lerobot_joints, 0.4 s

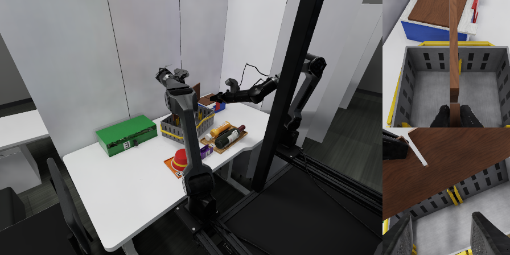R joints 58 79 -36 74 -40 -30, 312 -93 244, 91 24 -33, 10 -92 -38, 40. L joints -23 120 -111 -43 57 67, 456 -12 244, 23 -71 -66, -95 -30 -2, 6. Camera -306 599 662, 64 -55 -54, -65 -76 0
{"right_j1.pos": 57.5, "right_j2.pos": 79.5, "right_j3.pos": -36.3, "right_j4.pos": 74.0, "right_j5.pos": -40.1, "right_j6.pos": -30.4, "right_grip.pos": 40, "left_j1.pos": -22.6, "left_j2.pos": 119.8, "left_j3.pos": -111.3, "left_j4.pos": -43.2, "left_j5.pos": 56.7, "left_j6.pos": 67.0, "left_grip.pos": 6}

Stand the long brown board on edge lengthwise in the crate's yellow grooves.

{"right_j1.pos": 57.5, "right_j2.pos": 79.5, "right_j3.pos": -36.3, "right_j4.pos": 74.0, "right_j5.pos": -40.1, "right_j6.pos": -30.4, "right_grip.pos": 40, "left_j1.pos": -22.3, "left_j2.pos": 121.2, "left_j3.pos": -109.5, "left_j4.pos": -47.3, "left_j5.pos": 56.0, "left_j6.pos": 71.4, "left_grip.pos": 0}
